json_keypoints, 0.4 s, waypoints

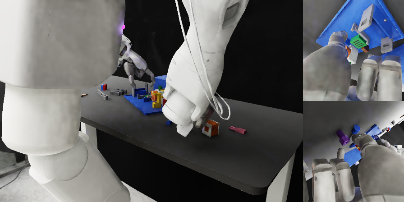R 254 -258 35, 23 60 -76, -93 36 0, 32, tips -43 -79 196, -40 -118 196, -19 -80 97, 0 -82 92, 20 -87 81. L 416 70 69, -8 -16 -98, 90 -44 -1, 69, tips -52 62 200, -51 142 200, -17 78 100, 1 80 93, 21 82 84. Camera -416 -699 347, 73 62 -30, 65 -76 0
{"right": {"points": [226.7, -330.0, 126.8, 278.7, -267.1, 35.0, 230.0, -248.4, 35.1], "thumb": [-43.1, -78.6, 196.2], "index": [-39.5, -117.6, 195.7], "middle": [-19.2, -79.9, 96.5], "ring": [0.2, -82.0, 92.4], "little": [20.0, -87.5, 80.9]}, "left": {"points": [426.1, 88.2, 186.7, 456.3, 50.2, 68.3, 376.3, 89.0, 68.8], "thumb": [-52.1, 62.4, 199.9], "index": [-51.2, 142.4, 199.7], "middle": [-16.6, 78.2, 100.3], "ring": [1.2, 79.6, 92.9], "little": [20.8, 82.4, 84.1]}}

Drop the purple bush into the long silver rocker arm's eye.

{"right": {"points": [229.4, -324.8, 114.1, 277.9, -260.5, 22.2, 234.9, -244.3, 22.3], "thumb": [-41.5, -81.6, 195.0], "index": [-38.9, -115.9, 195.2]}, "left": {"points": [426.2, 88.3, 186.5, 457.4, 49.9, 68.1, 375.4, 89.7, 68.6], "index": [-51.1, 142.3, 199.7], "ring": [1.2, 79.7, 92.9]}}
